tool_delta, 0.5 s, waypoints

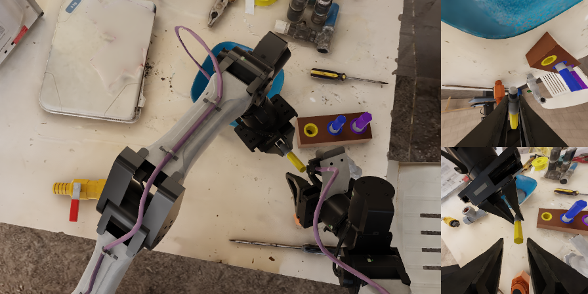R 143 871 162, -44 58 68, 90 27 35, 36. L 117 896 219, 48 80 -35, 77 -20 60, 15. Camera 990, 0 97 24, 100 0 0

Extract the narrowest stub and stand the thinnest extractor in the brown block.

R508504520498503499499 L500499500500501501485
